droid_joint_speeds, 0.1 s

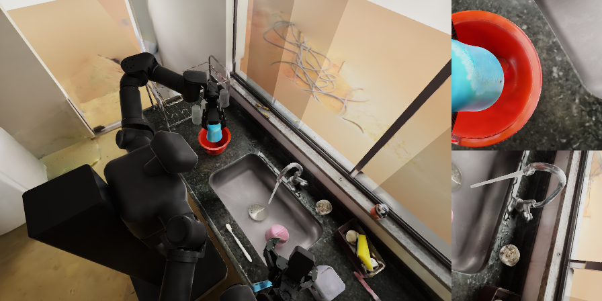R joints 66 -47 -119 -134 -85 74 42, 270 -439 419, 73 32 -60, 38 -92 -3, 95. L joints 36 121 51 -128 26 29 -79, 377 224 290, 1 0 -100, -86 51 0, 65. Camera -12 -460 1181, 33 49 -81, 83 -56 0

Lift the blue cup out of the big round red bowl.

[0.00, 0.00, 0.00, 0.00, 0.00, 0.00, 0.00, 0.00, -0.09, 0.01, 0.07, 0.06, 0.05, -0.03, -0.13, 0.74]
